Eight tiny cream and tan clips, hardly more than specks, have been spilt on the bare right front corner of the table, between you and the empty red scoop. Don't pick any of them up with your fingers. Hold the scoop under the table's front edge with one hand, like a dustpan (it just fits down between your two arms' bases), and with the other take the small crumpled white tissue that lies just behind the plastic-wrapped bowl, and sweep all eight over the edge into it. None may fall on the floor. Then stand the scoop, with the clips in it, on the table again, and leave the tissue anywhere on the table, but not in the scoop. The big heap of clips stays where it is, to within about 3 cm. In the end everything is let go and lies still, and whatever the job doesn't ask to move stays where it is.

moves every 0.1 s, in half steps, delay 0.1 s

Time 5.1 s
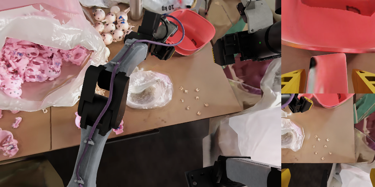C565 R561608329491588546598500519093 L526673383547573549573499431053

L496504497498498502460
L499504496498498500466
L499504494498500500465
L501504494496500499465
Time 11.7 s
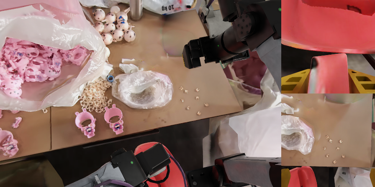C565 R543621334492592538598500521093 L496682257502600498552497415037

R394570580504534501500 L534576533507464477490
R394570578504534501500 L538568544516468474490
R390566580506532501500 L543562552520470471490
R388556581508532503500 L552552562527476467490
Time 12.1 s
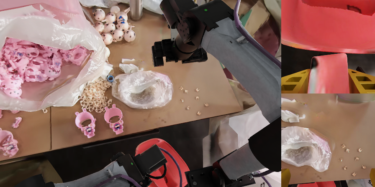C565 R525637343498594533599498511093 L500695260512599502564494424037

R386550581508530503500 L557546571533478464490
R390554576506528503500 L568534576541484463490
R396560568502526502500 L576522579548488460490
R407568556498522500500 L586506577554492459490
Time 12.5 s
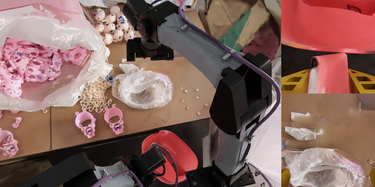C565 R506650354501595531600498501093 L507705267526596514569492429037

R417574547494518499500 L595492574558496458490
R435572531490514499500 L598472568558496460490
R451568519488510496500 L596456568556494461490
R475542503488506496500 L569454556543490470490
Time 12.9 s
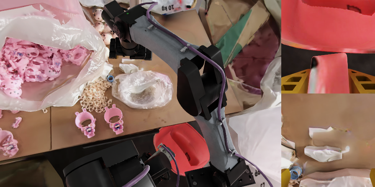C565 R491662364501595530600500495093 L519709273540586533567497426037

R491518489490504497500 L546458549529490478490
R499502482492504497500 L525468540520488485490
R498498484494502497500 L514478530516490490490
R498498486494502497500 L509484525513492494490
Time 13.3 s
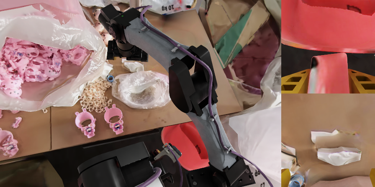C565 R489667365502596528600500493093 L526705277548577542567498426037

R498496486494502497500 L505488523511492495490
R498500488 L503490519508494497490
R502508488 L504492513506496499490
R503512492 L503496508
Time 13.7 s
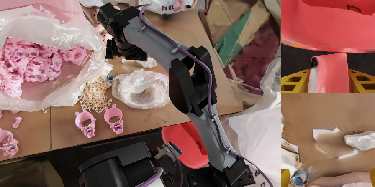C565 R489665364502596528600500492093 L527704280548575546569500428037

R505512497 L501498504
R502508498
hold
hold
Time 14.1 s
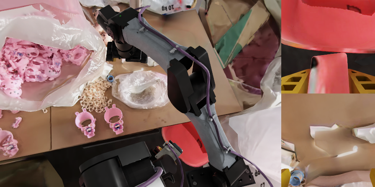C565 R489667363504597525600498492093 L527703280548574548570501429037

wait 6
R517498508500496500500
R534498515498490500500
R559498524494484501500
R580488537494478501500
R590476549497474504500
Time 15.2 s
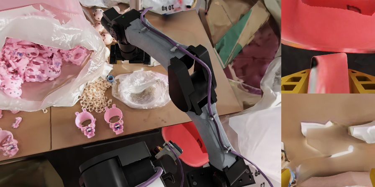C565 R494670363505598520600495496093 L527703280548574548570501429037

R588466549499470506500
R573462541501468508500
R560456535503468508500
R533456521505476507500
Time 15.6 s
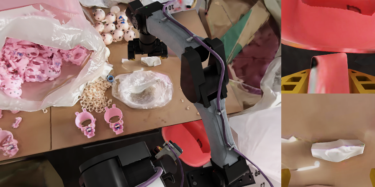C565 R509672370504599514600496504093 L527703280548574548570501429037

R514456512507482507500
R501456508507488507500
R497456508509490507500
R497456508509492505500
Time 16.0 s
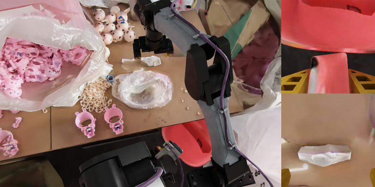C565 R512672372502599513599496510093 L527703280548574548570501429037

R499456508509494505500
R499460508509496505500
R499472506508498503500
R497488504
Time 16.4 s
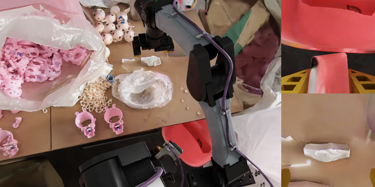C565 R512667372500599517599498513093 L527703280548574548570501428037

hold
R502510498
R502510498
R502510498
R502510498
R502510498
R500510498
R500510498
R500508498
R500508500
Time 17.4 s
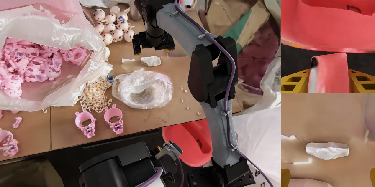C565 R512666372499598518599498514093 L527704280548574547570501428037

R500506500
R500506500
R500506500
R500504500
R500504500
R500504500
R500504502
R500504502
R500504502
R500504502
R495526503494500499500
R493550507490500499500
R493568507488500498500
R493572505486500500500
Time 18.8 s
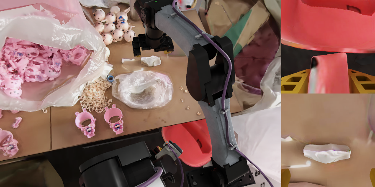C565 R512671372501599514599497514093 L527704280548574547570501428037

R495554505492500501500
R494538511495500503500
R496514514
R496504514
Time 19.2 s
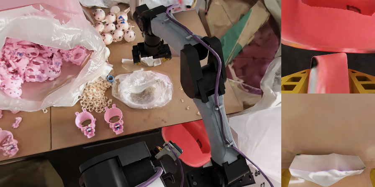C565 R511681371502600507599497514093 L527704280548574547570501428037

R498496514
R498494514
R500494514
R500494514
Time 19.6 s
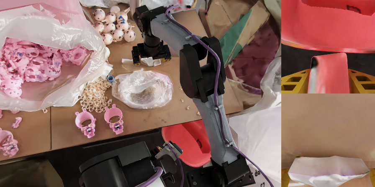C565 R511682371502600506599498514093 L527704280548574547570501428037

R501496510504500503495
R501498506502500500495
R500500500500500500490
R500502498500500500490
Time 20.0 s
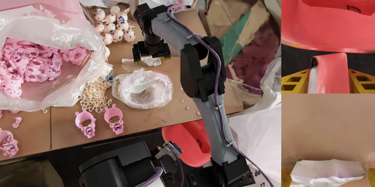C565 R511681373500600508599498513087 L527704280548574547570501428037

R500502498500500500490
R500502498500500500490
R500502498498500500490
R501502496498500500490
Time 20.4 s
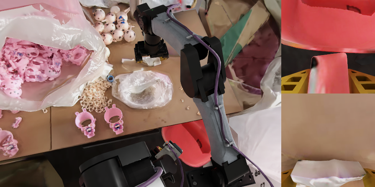C565 R511681373500600509599499513072 L527704280548574547570501428037

R501502496498500500490
R500500498498500500490
R503502496498500498495
R500500498500500498495
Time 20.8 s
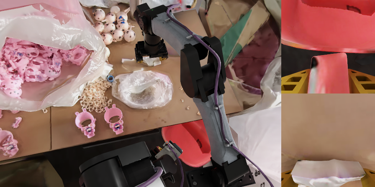C565 R511681373500600509599499513070 L527704280548574547570501428037

R502476500504500501495
R502454502508500501505
R510426499516500502500
R519398497524500503500
R531380494532500504500
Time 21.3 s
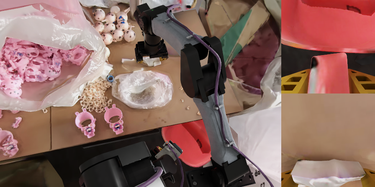C565 R511681372500600508599499514070 L527704280548574547570501428037

R538372503540500506500
R532400515536500505500
R521434521526500502500
R509462521518500499500
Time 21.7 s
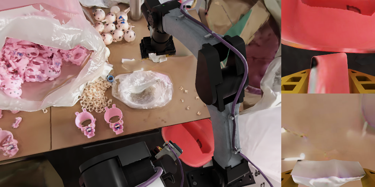C565 R516668369497598518599501513070 L527704280548574547570501428037

R506474513512500498500
R507474509512500498500
R507474509512500498500
R505474507510500497500
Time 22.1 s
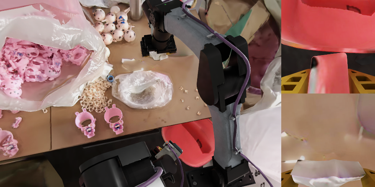C565 R516667370497598520599500514070 L527704280548574547570501428037

R503472506508500499500
R499472506508500501500
R497482504
R498492502
